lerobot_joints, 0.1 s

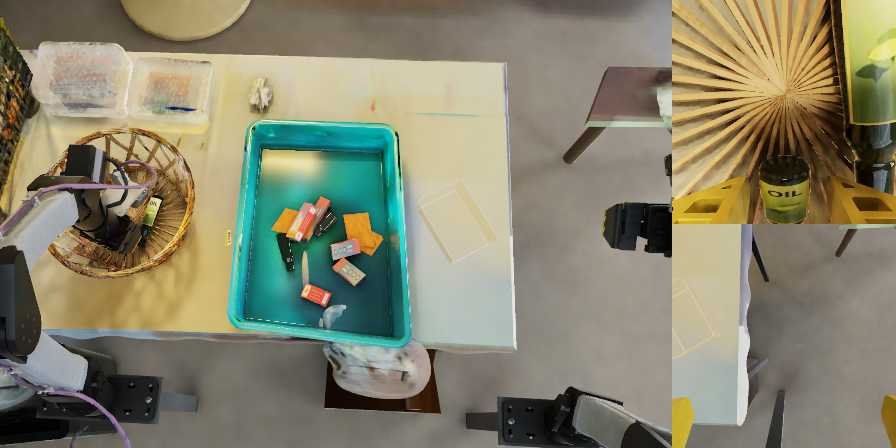R joints -12 77 97 -84 -7 -12, 274 -438 312, 44 3 -90, 3 -100 -2, 93. L joints 2 101 56 -44 1 25, 291 412 24, 3 -1 -100, -38 -92 0, 35. Camera -7 -13 1116, 30 2 -95, 6 -100 0
{"right_j1.pos": -11.9, "right_j2.pos": 77.4, "right_j3.pos": 97.0, "right_j4.pos": -83.9, "right_j5.pos": -6.9, "right_j6.pos": -11.9, "right_grip.pos": 100, "left_j1.pos": 2.5, "left_j2.pos": 100.6, "left_j3.pos": 56.2, "left_j4.pos": -44.1, "left_j5.pos": 0.8, "left_j6.pos": 25.1, "left_grip.pos": 38}

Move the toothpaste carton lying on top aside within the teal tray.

{"right_j1.pos": -11.9, "right_j2.pos": 77.4, "right_j3.pos": 97.0, "right_j4.pos": -83.9, "right_j5.pos": -6.9, "right_j6.pos": -11.9, "right_grip.pos": 100, "left_j1.pos": 2.4, "left_j2.pos": 100.3, "left_j3.pos": 56.6, "left_j4.pos": -44.4, "left_j5.pos": 0.6, "left_j6.pos": 25.0, "left_grip.pos": 38}
